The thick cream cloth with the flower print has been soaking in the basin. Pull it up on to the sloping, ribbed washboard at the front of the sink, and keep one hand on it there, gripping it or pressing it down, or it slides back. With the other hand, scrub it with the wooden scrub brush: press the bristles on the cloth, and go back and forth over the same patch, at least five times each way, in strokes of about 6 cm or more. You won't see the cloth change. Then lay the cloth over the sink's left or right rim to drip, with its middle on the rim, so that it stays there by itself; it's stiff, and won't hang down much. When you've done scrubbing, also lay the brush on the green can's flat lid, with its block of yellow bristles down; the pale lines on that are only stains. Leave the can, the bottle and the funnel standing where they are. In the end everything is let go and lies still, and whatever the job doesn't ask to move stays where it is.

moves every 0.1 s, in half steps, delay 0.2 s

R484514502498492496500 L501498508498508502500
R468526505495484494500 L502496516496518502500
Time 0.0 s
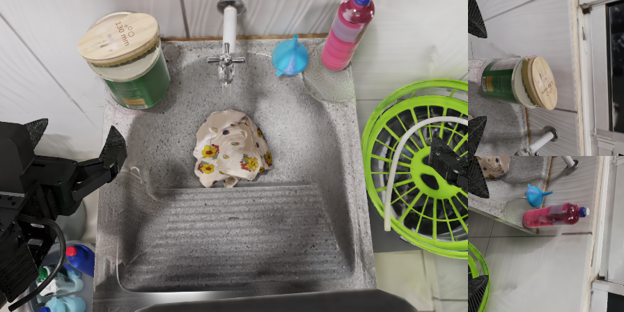C575 R583660309475558577595501530094e576650190 L444656308510554584599500489095e420648187

R454542505493476493500 L495490529496524504500e417476555
R446548505493474491500 L493488535497528506500e397460559
R454542503493478491500e546484497 L487492531497522506500
R454542505493478491500e553482505 L493492529497524506500
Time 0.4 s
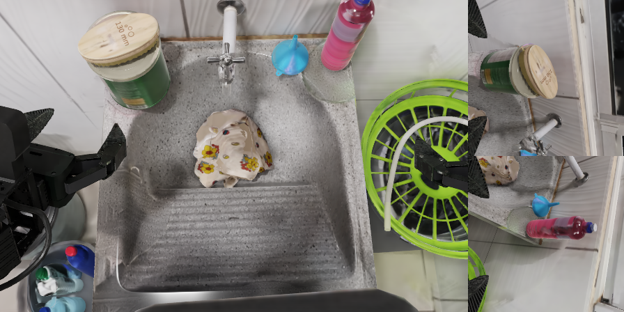C575 R574666310467562571590498544094e581648190 L446655311523557579596501472095e409644195

R452546505493472489500 L497492530494528505500e410434547
R456540504493476493500 L495492529497522506500e420432540
R456538506495478492500 L493498529495522507500
R448544507495474490500 L501498532494530505500
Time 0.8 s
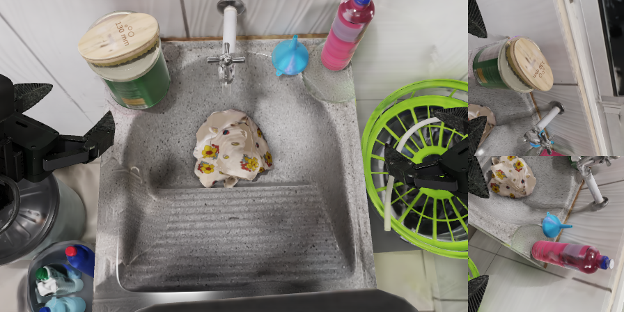C575 R566674311461567564583495556094e588646192 L446654316533560573590502457095e395635203

R456540506495478490500 L493496533497524506500
R459540508495476490500 L495498533495522507500
R453544509495472490500 L502498536494528505500
R461540508495478490500 L494496537496522504500
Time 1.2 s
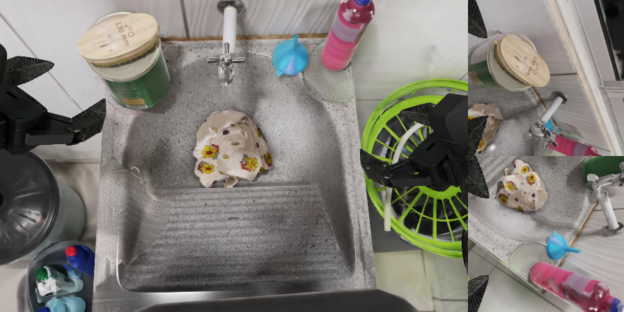C575 R557682312455571554572493569094e593645197 L446654321544564563581503441095e384623211

R461540508495478490500 L493500535497524506500
R453546509493474491500 L500500540494528505500
R463540508495478490500 L496498539496522504500
R463538512495478490500 L498498542496524504500
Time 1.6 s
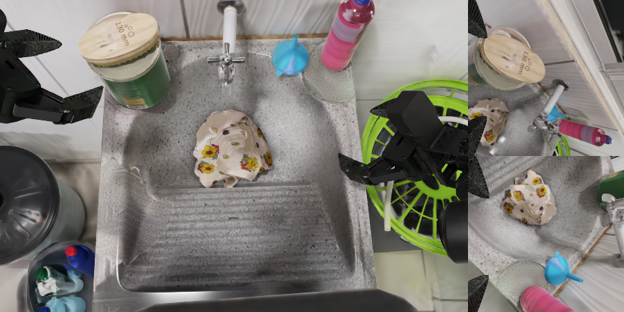C575 R547692313451577541557492582094e597644206 L447654329555568549565502424095e380613223

R459548510495474490500 L500500544497528506500
R465540512495476492500 L500496542496522504500
R467542511495478490500 L504496542496524502500
R461550514495474488500 L503498548496528504500
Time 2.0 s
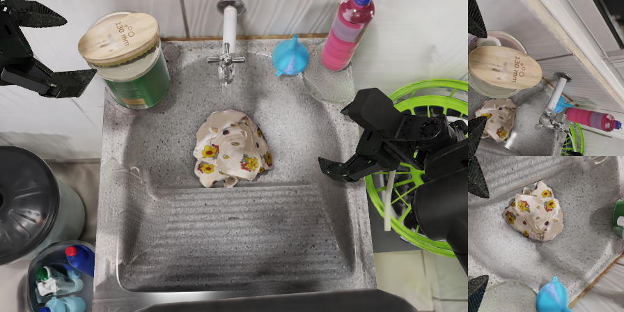C575 R539701314450581530542493590094e598643217 L447654336560571537551501414095e382610235

R463544510495478492500 L502498542496522504500
R467542511495478492500 L502496524498510502500
R461550512495474490500 L499498510
R465544512495478490500
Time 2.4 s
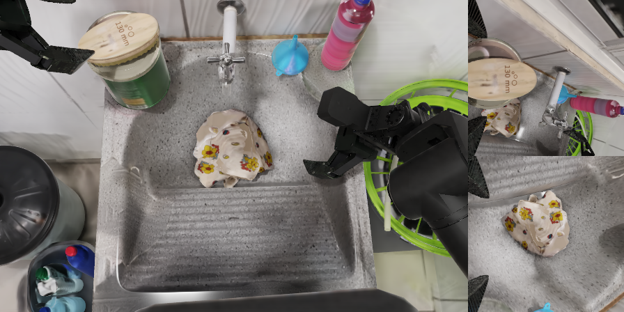C575 R533709316451584521528493596094e596643226 L447654342563573526538500408095e386610244

R465542512495478492500
R463544512495478492500
R467542511495480490500
R479520510499488494500
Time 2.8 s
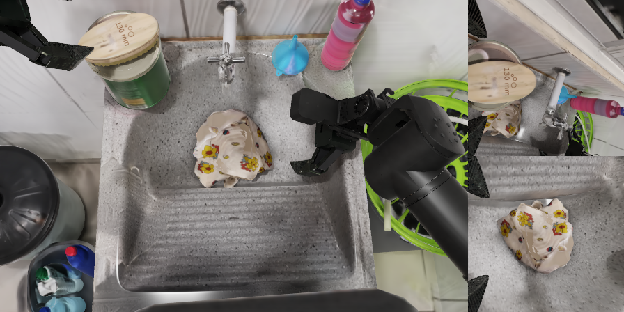C575 R525721317454588508510497599094e591643236 L447654343563573525538499407095e387609245

R483516508500490496500
R484522506498488496500
R482522504498488496500
R487516507498492496500
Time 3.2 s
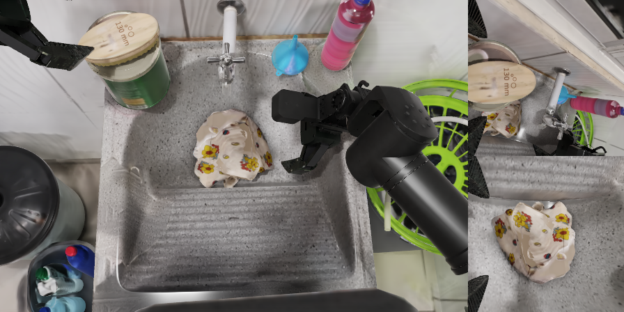C575 R521725318456590503502497600094e586643242 L447654343563573525538500407095e387609245

R488512505498494498500
R490510505500494498500
R492510503500494498500
R492508501
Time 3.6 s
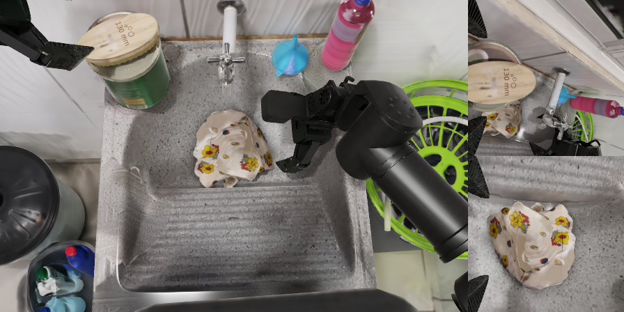C575 R519728319458591499496499600094e582642246 L447654343563573525538500407095e387609245

R492508503498496498500
R492510503498494498500
R496504502
R500500502
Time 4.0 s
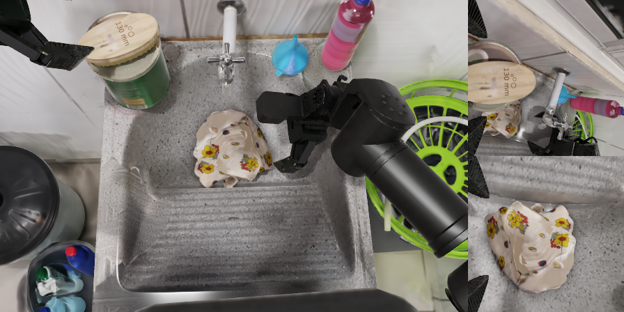C575 R517730319459591497492500600094e580642248 L447654343563573525538500407095e387609245

hold
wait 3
R496514500 L506510499
R494530499 L512520501500500498500
R488542497 L520532500
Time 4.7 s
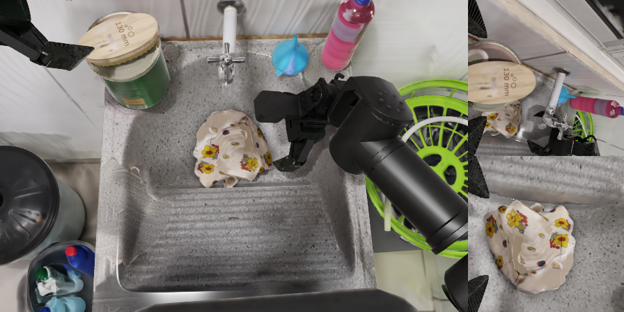C575 R517731319459591496492500600094e579642249 L447654343563573526538500407095e387610245

R488544497 L520536498500502498500
R488540499500498498500 L518534498
R494522501 L508522497
R492516501 L508518497
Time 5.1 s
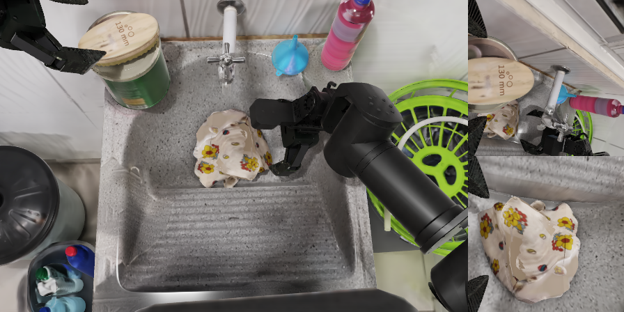C575 R515740318460591496491501600094e575642250 L451660343564572526537500407095e389612246

R492518503 L508516499498502498500
R494520499 L510518499
R494514501e497494512 L506516499
R496512500e499492512 L506512499
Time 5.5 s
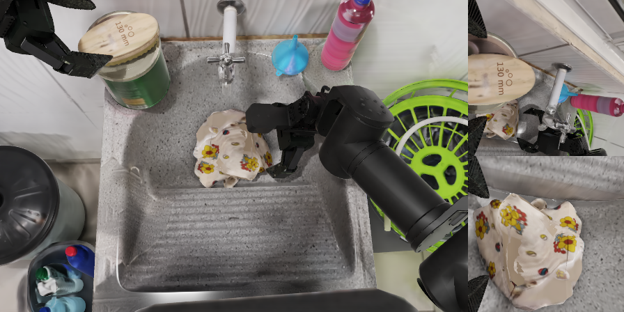C575 R514743318460592496491501600094e572642252 L452663343565572524536499407095e390614246

R500512502 L504512498
R500512504 L504512498
R496510500 L504512500
R494508501 L504512500
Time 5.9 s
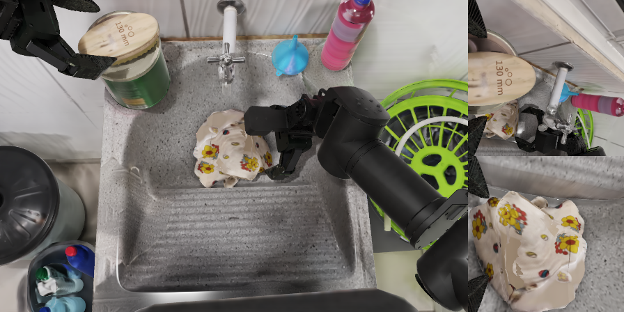C575 R514746318460592496490500600094e570641254 L453664344565572524536499407095e390615246

R496504500500500502460 L502508498500500500460
R496500500500500502460 L500506498500500500460
R498500502502500500460 L500504498500500500460
R502500502502500498460 L500502498500500500460
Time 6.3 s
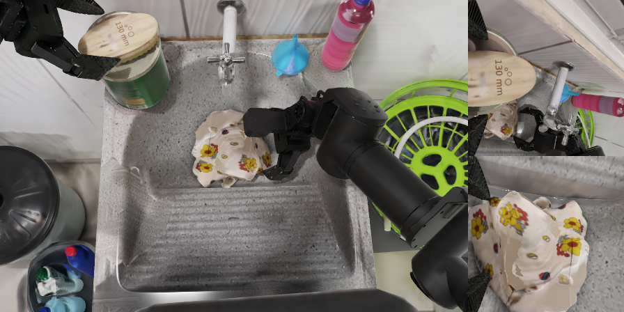C575 R513747318460591496490500599083e569641254 L454665344565572524536499407085e391615246

R506504501500502498460 L500504498498500500460
R508506501500502498460 L498504498498500500460
R508506499500502498460 L500502498500500500460
R508506501500502498472
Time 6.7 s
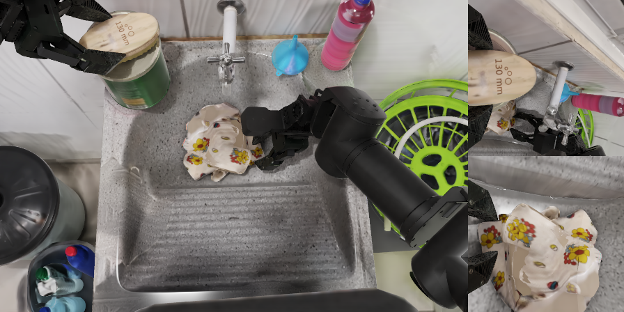C575 R511746318459591496489500599029e569641254 L454665344565572524536499407069e391615246

R510506501502502498474
R512506501502502498475
R510508501502502498475
R512508501500502498477
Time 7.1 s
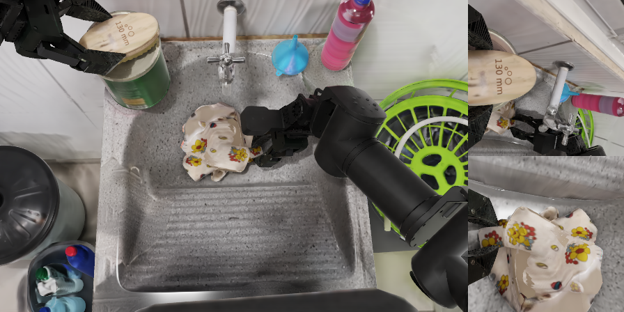C575 R511745318459591495489500599024e569641254 L454665344565572524536499407069e391615246

R512508501500502498477
R512510501500502498477
R512510501
R512510501
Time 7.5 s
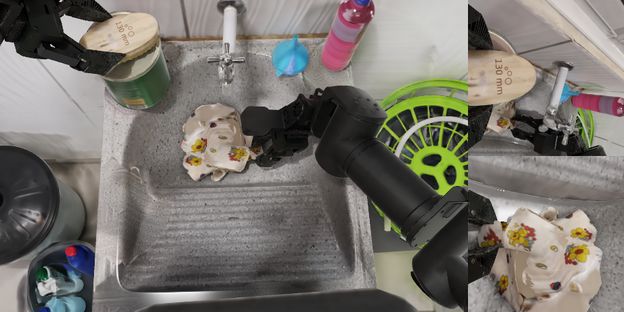C575 R511745318458591495488500599023e569641254 L454665344565572524536499407069e391615246

R512510501
R512510501
R512510501
R514488497500504504490 L500484500
R515468492499504512490 L500466500
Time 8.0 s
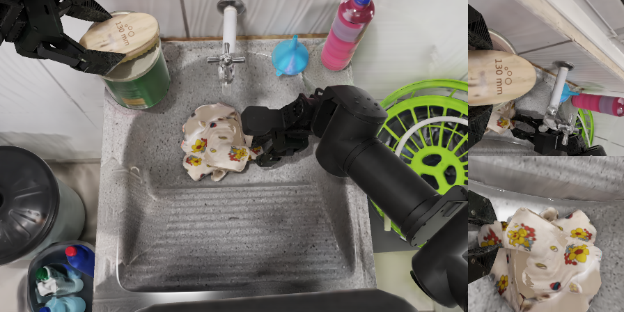C575 R511745318458591495488500599023e571641254 L454665344565572524536499407069e390615246

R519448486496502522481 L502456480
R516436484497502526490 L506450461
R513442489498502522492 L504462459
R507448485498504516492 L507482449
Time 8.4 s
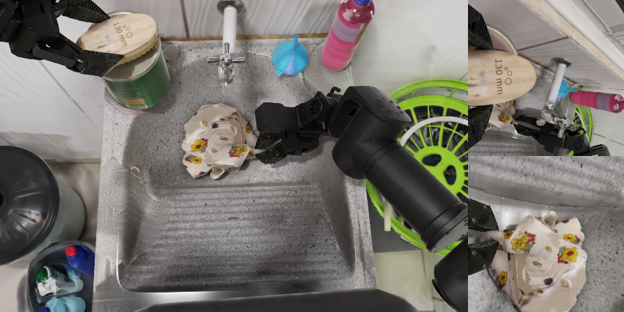C575 R513737317449586494490500599009e577641251 L454661340565572523536498407069e389613244

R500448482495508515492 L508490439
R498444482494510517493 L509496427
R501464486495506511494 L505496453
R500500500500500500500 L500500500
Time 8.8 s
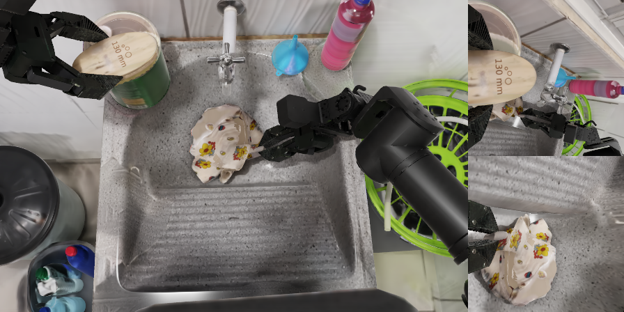C575 R513724314437577495494502600000e586641245 L456658327565572524536498407069e383611236

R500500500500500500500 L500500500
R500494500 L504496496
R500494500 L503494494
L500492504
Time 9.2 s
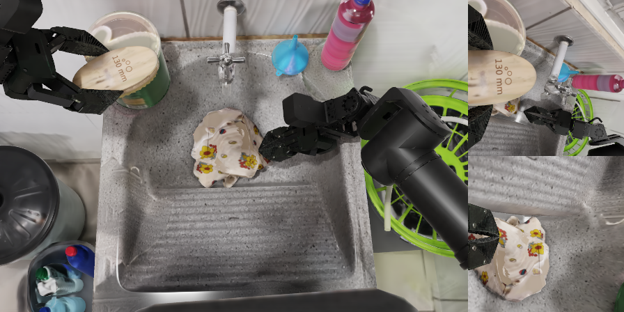C575 R513723314436577495495502600000e588641243 L456660324565572523536498407069e381610233

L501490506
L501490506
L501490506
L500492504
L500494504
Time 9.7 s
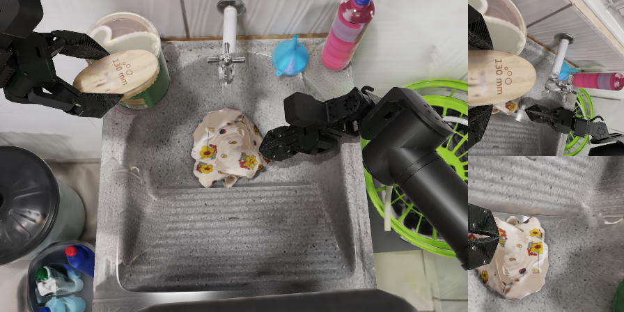C575 R513723313436576495495503600000e588641243 L456659324565572524536498407069e381610232

L500496502
hold
hold
hold
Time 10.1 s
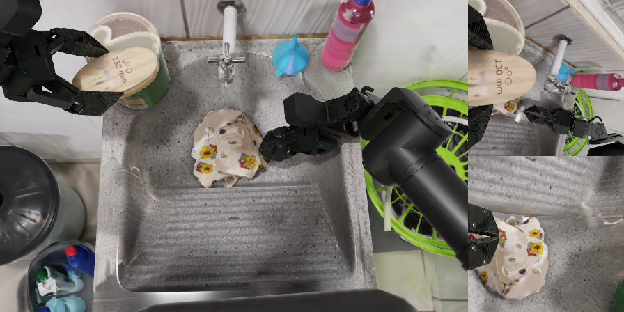C575 R513723313436576495495503600000e588641243 L456659324565572524536499407069e380609231

R505504506504500498514 L504500478
R507508509507500493511 L508500455
R507512511509498491531 L509512435
R507514509511498491524 L511522427
R507514509511498491517 L509524431
R507512509509498491528 L506540439488494503490
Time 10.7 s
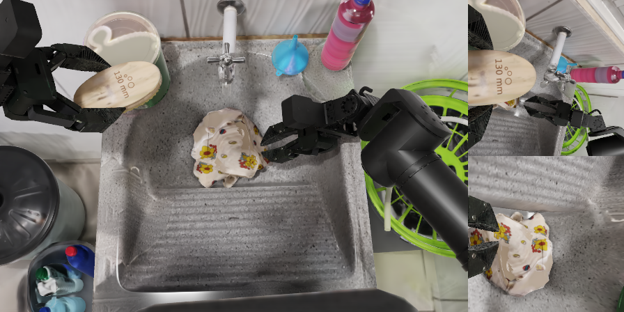C575 R515725315440580499495497600025e588641243 L458659314566571525536500407069e377606226

R507516511511498489523 L506554443484488504490
R507512511511500491517 L509552451486488503490
R505510510509498491528 L507558453486488503490
R509514511509498489523 L506564457484486502490
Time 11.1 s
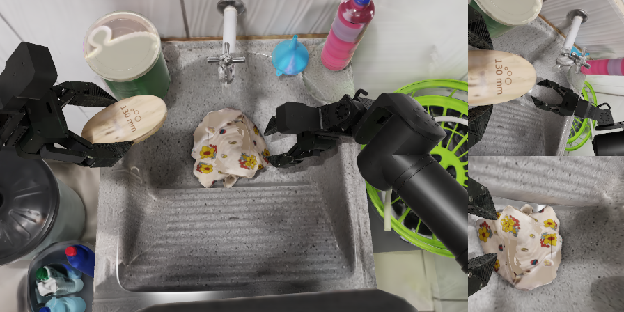C575 R516727318445583505494490599051e588641243 L459667304563574524542494410069e375604220

R507514511509498491517 L508562457484488502490
R505510514511498491528 L510562459486488501490
R505512512511498491523 L512562459486488501490
R503510510509498491517 L510560457486488501490
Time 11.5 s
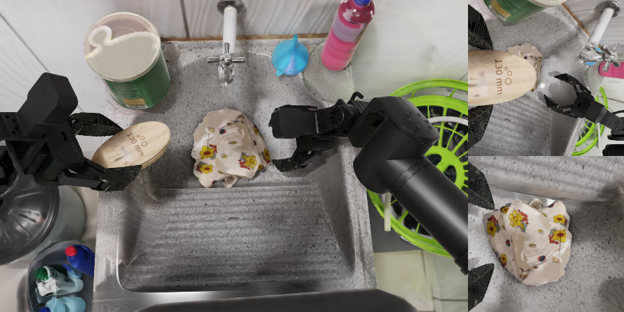C575 R519730320451587510492484598076e588642242 L460678298559577524551487415069e376607218

R501506506506500495508 L507536471492494501490
R496502502 L506530475492496501490
L504532479492494501490
L506532477492494501490
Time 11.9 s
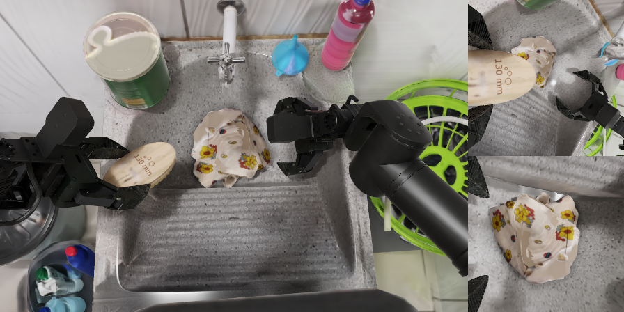C575 R519732321454588514491480598095e588642242 L461686292557579522556483419069e378611216

L504528481494494501490
L504522483494496501490
L503520486494496501490
L501516490
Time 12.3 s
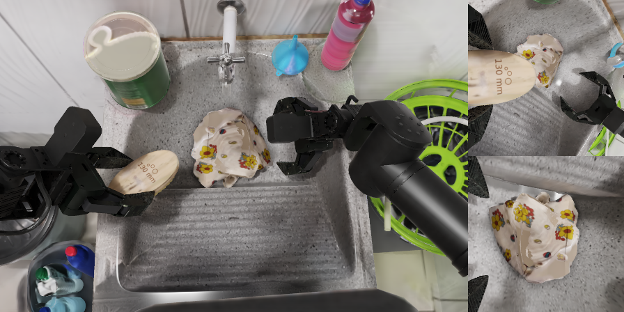C575 R519732321454588514491480598095e588642242 L462690290556580522559480422069e378613215

L501514490
L501516488496498500490
L501516490
L501514490496498500490
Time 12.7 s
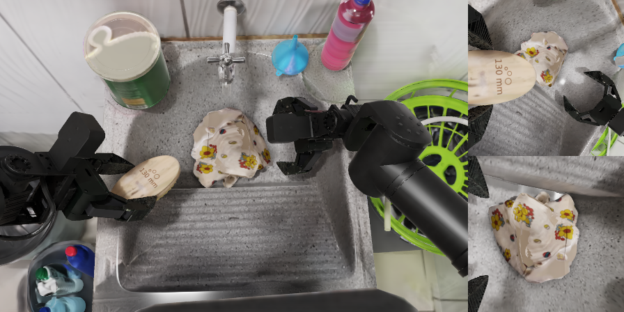C575 R519732321454588514491480598095e588642242 L462693288555581521560479423069e379614215

L501510492
L499506494
L500504496
L500504496
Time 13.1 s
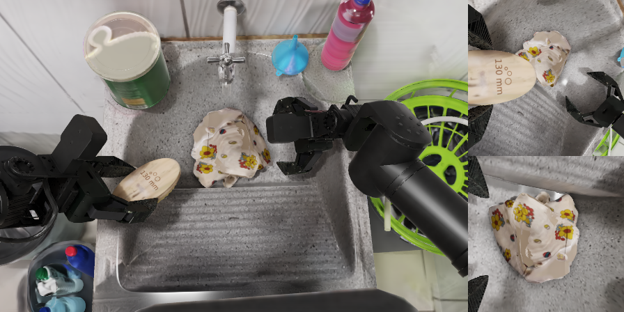C575 R519732321454588514491480598095e588642242 L462694287555581521561478424069e379615214

L500504496
L500504496
L500504496
L500502498
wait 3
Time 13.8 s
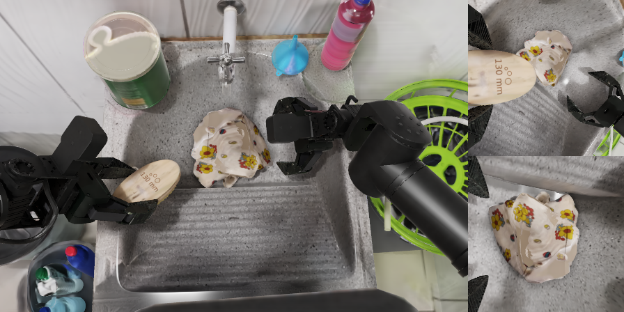C575 R519732321454588514491480598095e588642242 L462695287555581520561478424069e380615214

R498512500504500500500
R494524501506500499500
R490542497506498499500
R486546499508498499500
R492534497
R488524499506500499500
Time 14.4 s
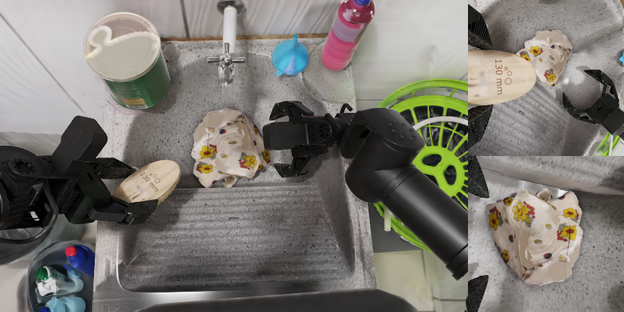C575 R517739322454587519490474596095e585643242 L462695287555581520561478424069e380615214

R486522503508500499500
R484522498506500501500
R490514497
R492510499504500500500
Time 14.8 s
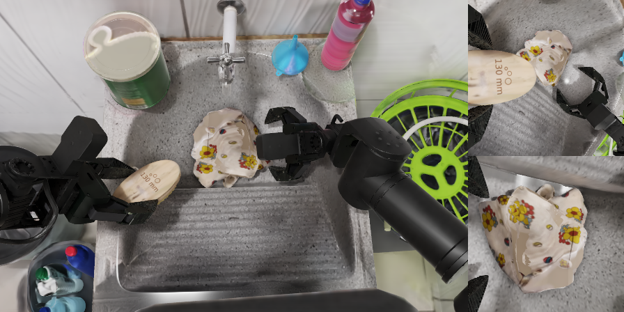C575 R515743322454586523490469595095e582644242 L462695287555581520561478424069e380615214

R490508501
R488510497504500500500
R490508499
R492508499504500500500
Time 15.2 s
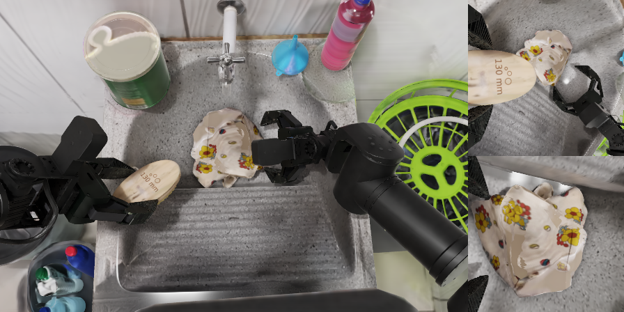C575 R513745322454585526490467594095e581645241 L462695287555581520561478424069e380615214

R492508501
R494508499
R496504500
hold
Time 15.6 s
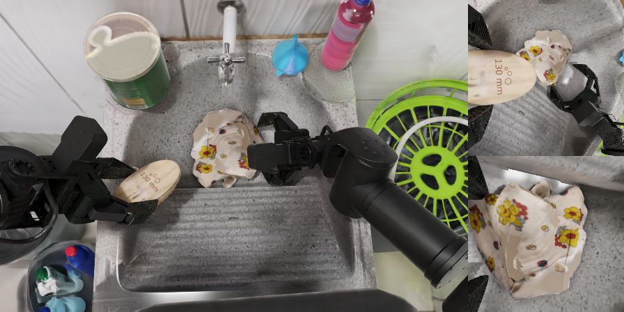C575 R511747322455585527490465593095e579646241 L462695287555581520561478424069e380615214

R498498504
R498496504
R500496504
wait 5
R500500500502500502460
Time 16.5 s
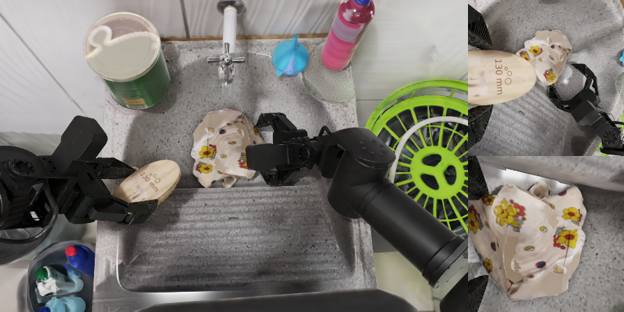C575 R511747322454585527490465593095e579646241 L462695287555581520561478424069e380615214

R500500500504500502460
R500502498502500502460
R498502498500500500460
R498500500500500500460
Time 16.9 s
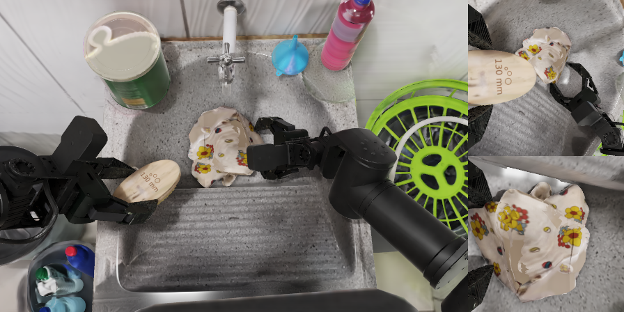C575 R511746322454584528490464593059e579646241 L462695287555581520561478424069e380615214

R498500500500500502460
R502502500500500500462
R504502500500500500470
R502502500500500500470
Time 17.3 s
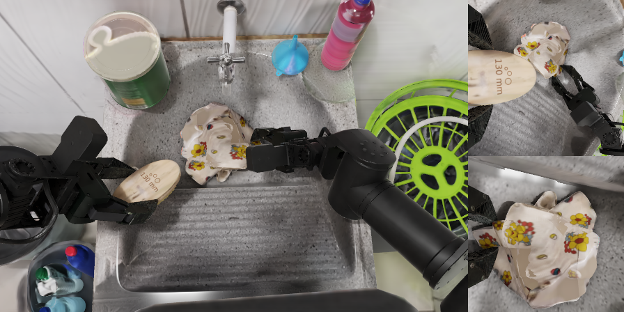C575 R510746322453584528490464593031e579646241 L462695287555581520561478424069e380615214

R502500500500500500470
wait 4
R502480498497502506490
R502460496491502513490
R504434496486504520490
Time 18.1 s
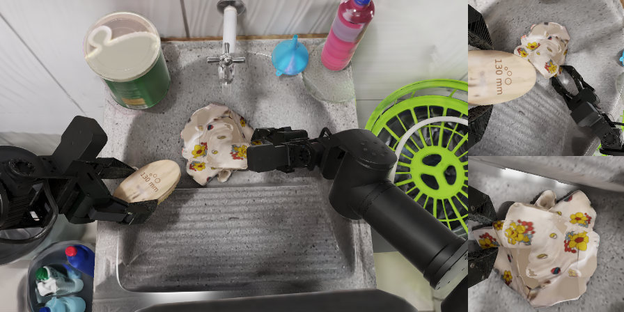C575 R511745322452584527491465593031e581645240 L462695287555581520561478424069e380615214

R501416494485504526490
R499410486483508526490
R500414478480510522490
R491418467478514518490
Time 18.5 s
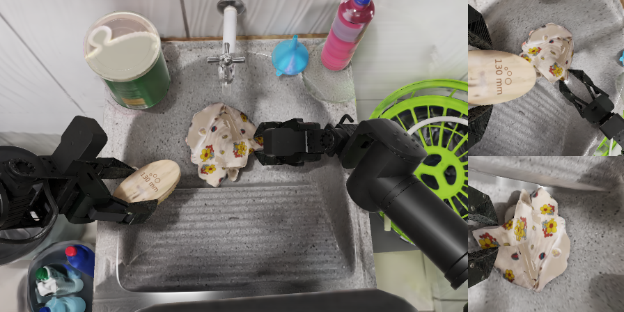C575 R512731320441578520500476597031e587644238 L462695287555581520561478424069e380615214

R488422463477518514490
R481426450475520513490
R480430442475520513490
R481444434477518508490e499512452
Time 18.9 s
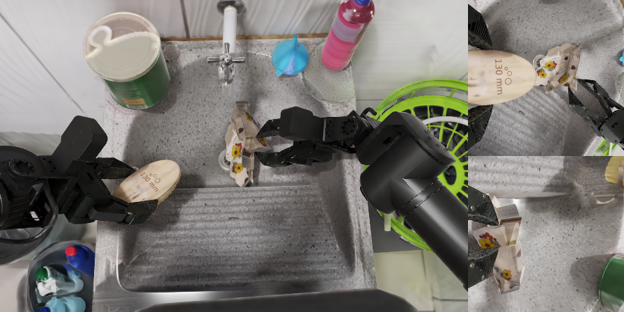C575 R511717314436575515513491599031e592644232 L462695287555581520561478424069e380615214

R485458429478516502490e493514452
R482468442484512502490
R484474441486512499490
R489480433483514496490
